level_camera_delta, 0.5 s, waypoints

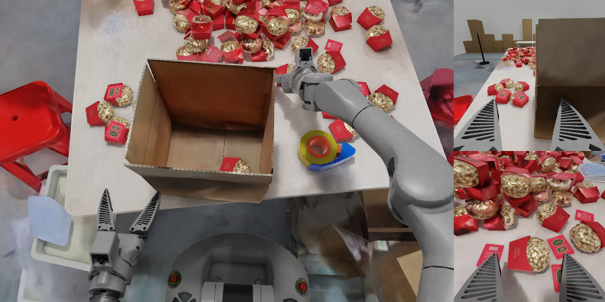R 193 930 625, -2 77 64, 100 0 3, 119. L -251 786 189, 2 35 94, 100 1 -3, 119. Camera 979, -2 93 36, 100 2 0

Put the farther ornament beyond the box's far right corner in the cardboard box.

R495525513500499499460
